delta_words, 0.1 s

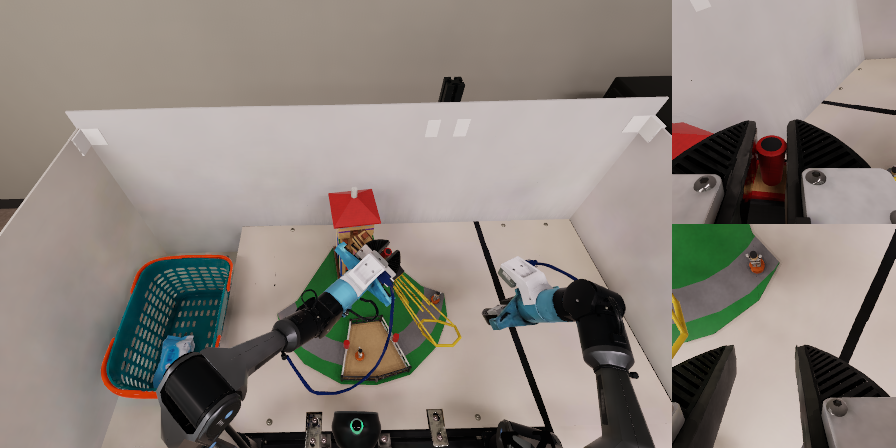R 349 724 334, -19 91 38, 90 0 44, 40. L 112 664 453, 67 12 73, 66 35 -66, 18. Camera 905, -1 78 63, 100 1 0

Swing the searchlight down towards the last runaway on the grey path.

R right 0 open 1 L right 11 up 3 away 17 ccw 7 tipright 1 close 3
